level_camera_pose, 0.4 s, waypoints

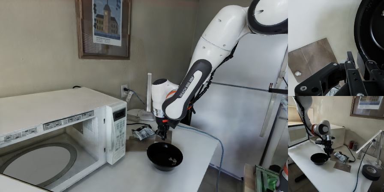R 141 437 699, 18 96 20, -59 27 -76, 15. Camera 522, 2 27 96, 100 -6 0
R535609425518596520441527424015

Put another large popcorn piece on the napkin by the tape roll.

R536607407520594529446535423015
